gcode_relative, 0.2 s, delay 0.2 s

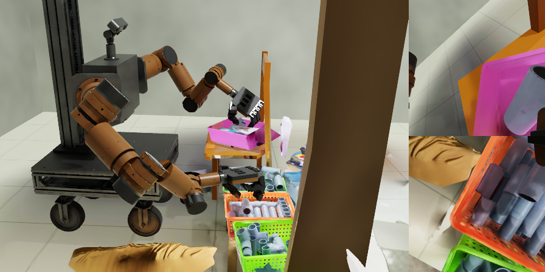R 583 -299 139, 7 9 -99, -99 13 -6, 59, tips -95 -72 150, -110 -133 155, -85 -150 152, -37 -90 42, -19 -109 35. L 553 274 285, -27 51 -81, 95 27 -14, 57, tips -95 73 150, -108 132 156, -83 149 151, -36 90 43, -18 109 35. Camera 568 -1835 973, -10 93 -34, 99 11 0

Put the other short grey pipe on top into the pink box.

T1 G91 G1 X0.0 Y0.0 Z0.0 A0.0 B0.0 C0.0 S58.1
T2 G91 G1 X-0.2 Y0.0 Z11.6 A0.0 B0.0 C0.0 S56.3
